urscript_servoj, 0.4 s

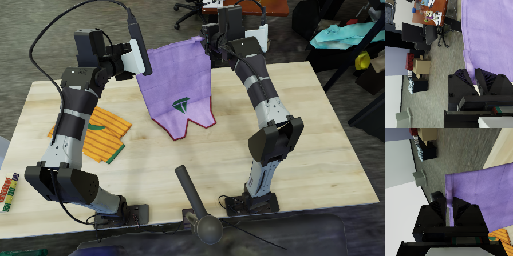R joints 13 105 118 -41 -5 89, 536 -104 348, 83 28 -48, -47 -12 -88, 11. L joints -9 91 99 -38 19 77, 461 118 354, 77 -44 -46, -56 -14 -82, 12. Camera -112 -20 851, 48 -3 -87, -8 -100 -1
servoj([0.2201, 1.8407, 2.0541, -0.7168, -0.0900, 1.5519]) # right
rq_move(224) # right
servoj([-0.1575, 1.5806, 1.7339, -0.6613, 0.3298, 1.3390]) # left
rq_move(223) # left

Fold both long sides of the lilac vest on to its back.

servoj([0.2429, 1.8413, 2.1224, -0.5228, -0.1306, 1.5487]) # right
rq_move(255) # right
servoj([-0.1249, 1.5601, 1.9028, -0.6717, 0.3009, 1.3691]) # left
rq_move(255) # left
